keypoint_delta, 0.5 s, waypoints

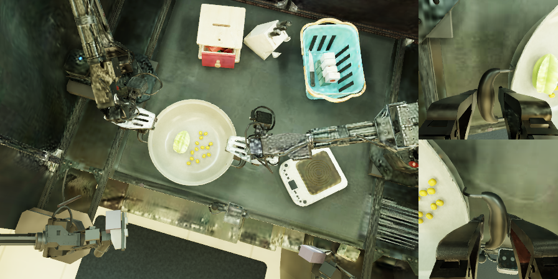R 98 992 185, -18 98 7, 95 19 -26, 25. L -209 987 270, 21 98 -4, 94 -21 -26, 26. Camera 1088, -1 97 23, 100 1 0

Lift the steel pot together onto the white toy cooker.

R691460459509500497486496503 L690464462487503501512497494
